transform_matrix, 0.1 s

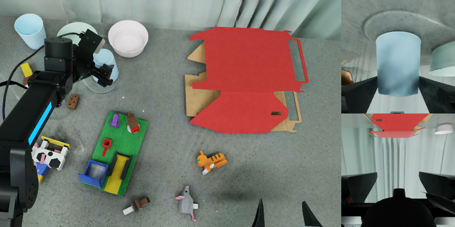R 244 -267 234, 99 -5 -15, 5 100 -1, 83. L 672 123 69, 64 -48 -60, 59 81 -2, 63. Camera 168 6 853, 40 -9 -91, -2 -100 8
right matrix: -0.151 0.049 0.987 0.244 0.000 0.999 -0.050 -0.267 -0.989 -0.007 -0.151 0.234; gripper: 0.083
left matrix: -0.496 0.590 0.637 0.672 0.346 0.807 -0.478 0.123 -0.796 -0.016 -0.605 0.069; gripper: 0.063

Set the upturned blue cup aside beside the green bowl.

left matrix: -0.479 0.591 0.649 0.675 0.341 0.807 -0.483 0.122 -0.809 -0.011 -0.588 0.067; gripper: 0.053
